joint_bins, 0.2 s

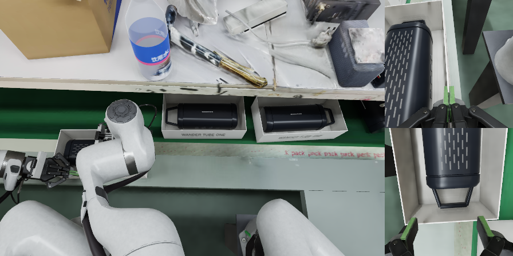R joints -46 -46 99 -125 63 122 -71, 288 180 138, 0 13 -99, 100 2 0, 91. L joints -27 -64 99 -156 32 106 114, 203 403 98, -1 -78 -62, -100 1 -1, 3. Camera 62 -34 945, 37 1 -93, 3 -100 0

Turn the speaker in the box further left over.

115 123 140 135 130 128 126 255 128 129 131 127 130 130 128 0
